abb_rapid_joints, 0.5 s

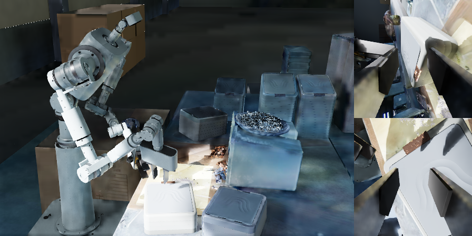R joints 154 -82 -61 -105 19 138 -83, 358 -398 151, -1 34 -94, 92 -37 -14, 44. L joints -106 -115 159 -79 45 25 76, 276 -310 125, 47 -81 -35, -18 30 -94, 43. Camera 570 -1774 921, -10 93 -34, 99 10 0
T_ROB_R: MoveAbsJ [153.7,-81.5,-60.9,-104.6,19.5,138.2,-82.8], vmax, fine, tool0;
T_ROB_R: g_MoveTo 43.6;
T_ROB_L: MoveAbsJ [-106.2,-115.3,159.2,-79.4,44.8,25.0,75.6], vmax, fine, tool0;
T_ROB_L: g_MoveTo 43.2;

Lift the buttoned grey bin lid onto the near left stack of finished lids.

T_ROB_R: MoveAbsJ [151.8,-81.4,-30.7,-99.8,27.4,143.3,-66.2], vmax, fine, tool0;
T_ROB_R: g_MoveTo 44.4;
T_ROB_L: MoveAbsJ [-105.8,-115.4,159.5,-79.8,44.8,25.3,75.5], vmax, fine, tool0;
T_ROB_L: g_MoveTo 43.6;
